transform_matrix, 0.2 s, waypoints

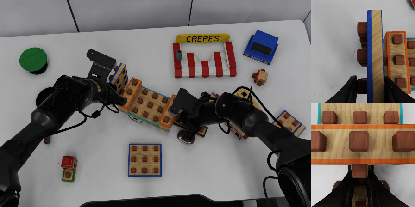R 350 -107 74, 23 44 -87, 88 -48 -1, 13. L 418 91 154, 45 -21 -87, -47 -88 -3, 27. Camera 24 -13 940, 40 -2 -92, -6 -100 0
right matrix: 0.417 0.878 0.234 0.350 0.761 -0.478 0.439 -0.107 0.497 -0.005 -0.867 0.074; gripper: 0.013
left matrix: 0.755 -0.473 0.453 0.418 -0.425 -0.880 -0.212 0.091 0.499 -0.032 -0.866 0.154; gripper: 0.027

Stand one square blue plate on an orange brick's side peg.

right gripper: 0.000
left matrix: 0.758 -0.471 0.452 0.417 -0.420 -0.882 -0.215 0.088 0.499 -0.027 -0.866 0.155; gripper: 0.000
